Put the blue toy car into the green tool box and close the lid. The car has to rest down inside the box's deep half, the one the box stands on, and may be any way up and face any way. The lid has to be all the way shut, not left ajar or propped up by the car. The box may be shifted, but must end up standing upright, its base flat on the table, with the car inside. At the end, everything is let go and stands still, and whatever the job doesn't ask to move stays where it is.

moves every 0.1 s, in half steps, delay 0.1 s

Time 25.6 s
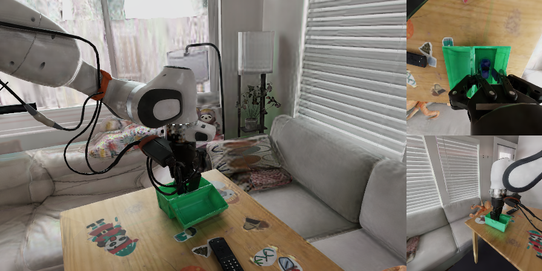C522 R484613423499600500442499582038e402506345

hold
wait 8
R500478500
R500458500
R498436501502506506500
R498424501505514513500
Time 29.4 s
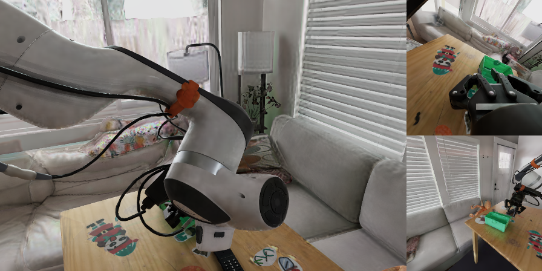C522 R478601402449546573565465567036e413508329

R504502491511530528500
R504502491510526522500
R506504490510524522500
R508504490510526522500
R509502494509522518500
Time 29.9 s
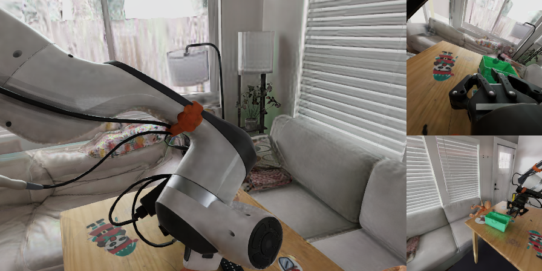C522 R478602400453536581576471558036e414508328

R509502494508520516500
R509500494506518515500
R510498497505516513500
R510498497505514511500
R510496499504512509500
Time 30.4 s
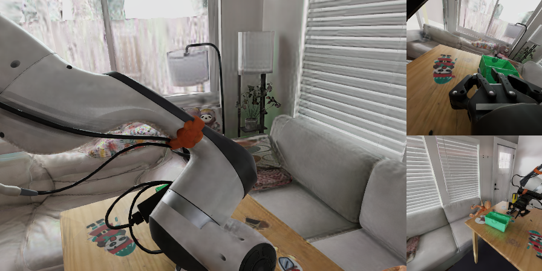C522 R477603399456531584581474552036e414508327

R510496499504510507500
R510496499503510505500
R510496499503510505500
R508498500503508505500
R506500500501506504500
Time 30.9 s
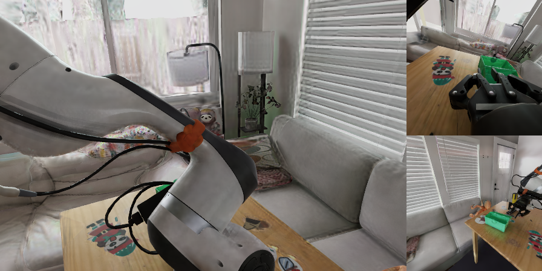C522 R478602399458529586584475549036e414508326

hold
R501500504
R499500504
hold
hold
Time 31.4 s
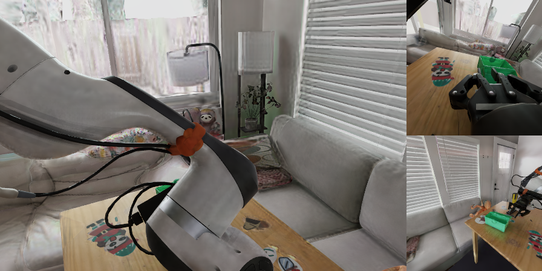C522 R479602399459528587585476547036e414508326

hold
hold
hold
hold
hold
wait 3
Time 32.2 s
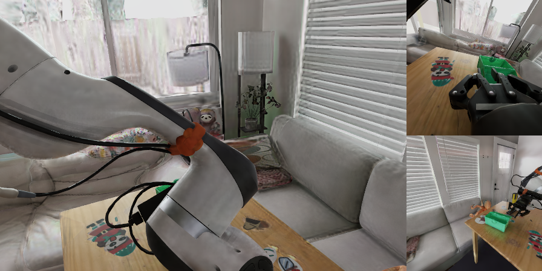C522 R479602399460528587585476547036e414508326

R502510501
R505518503
R505524503
R505528505500498500500
R505528505
R507520504
R509520504
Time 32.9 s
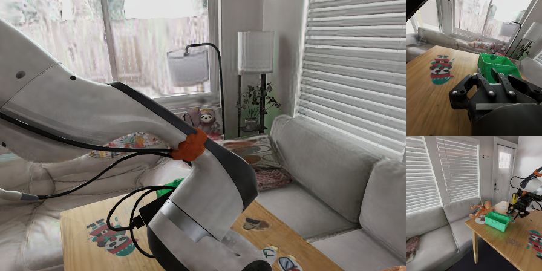C522 R479606399460529587585478547036e416509326

R511520503503496497500
R511520503503496497500
R511516503503496495500
R509512504503496495500
R509508504503496495500
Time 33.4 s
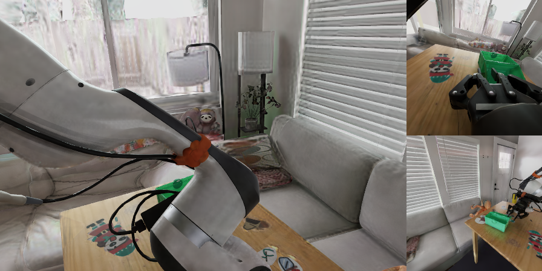C522 R479608399459529587586478547036e417510326

R509506502503496495500
R509508502503496495500
R507508502
R502506501
hold
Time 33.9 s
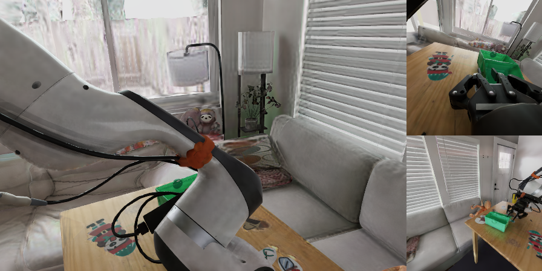C522 R480609399459529587585476548036e418511327

hold
R496496499
R496496499
R494496500
R494496500
R496498499
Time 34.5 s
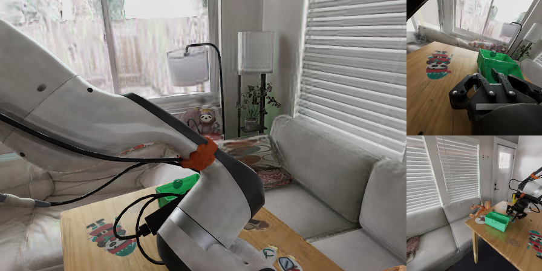C522 R481609400459528587584476548036e419512327

R497498497
R497500497
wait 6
R498498499500500500464
R498498501500500500464
R498498501500500500468
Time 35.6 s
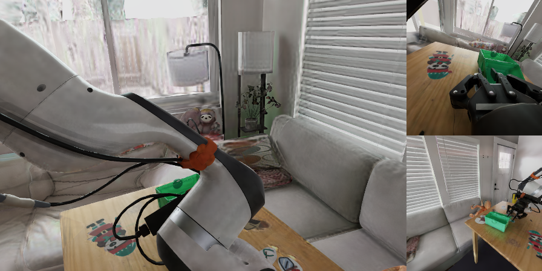C522 R480609399458528586584476548028e419512327

R498498501500502500477
R500498500500502500487
hold
hold
hold
